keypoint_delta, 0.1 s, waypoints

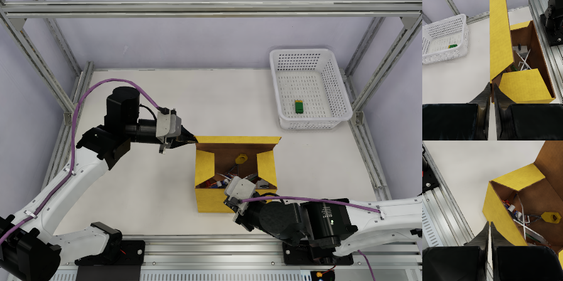R 35 703 243, -77 37 52, 50 -16 85, 0. L -45 650 394, 97 22 4, -2 26 -96, 3. Camera 954, -1 86 51, 100 1 0

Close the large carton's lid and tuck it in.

R484501490507483522512489519 L500511474499501524498496513
